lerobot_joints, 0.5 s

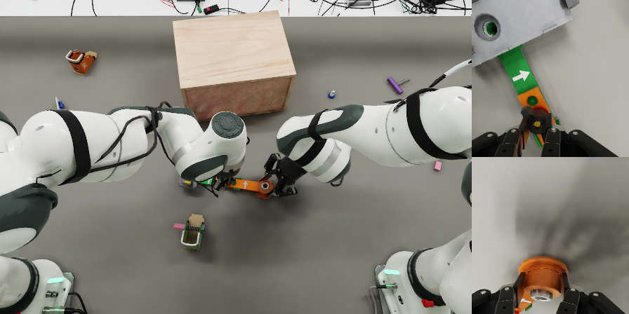R joints 42 16 7 -143 81 154 43, 273 -129 23, -18 50 -85, -94 -34 0, 47. L joints -61 29 0 -115 0 144 -117, 292 -5 43, 0 0 -100, 83 -56 0, 23. Camera -60 -3 1028, 40 -3 -92, -3 -100 2
{"right_j1.pos": 41.6, "right_j2.pos": 16.1, "right_j3.pos": 7.0, "right_j4.pos": -142.9, "right_j5.pos": 80.9, "right_j6.pos": 154.1, "right_j7.pos": 43.0, "right_grip.pos": 53, "left_j1.pos": -60.7, "left_j2.pos": 28.8, "left_j3.pos": -0.2, "left_j4.pos": -114.8, "left_j5.pos": 0.1, "left_j6.pos": 143.9, "left_j7.pos": -117.1, "left_grip.pos": 26}

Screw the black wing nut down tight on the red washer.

{"right_j1.pos": 41.6, "right_j2.pos": 16.2, "right_j3.pos": 7.0, "right_j4.pos": -142.9, "right_j5.pos": 80.9, "right_j6.pos": 154.1, "right_j7.pos": 43.0, "right_grip.pos": 8, "left_j1.pos": -52.3, "left_j2.pos": 29.2, "left_j3.pos": -8.5, "left_j4.pos": -115.1, "left_j5.pos": 7.0, "left_j6.pos": 144.1, "left_j7.pos": -69.4, "left_grip.pos": 0}
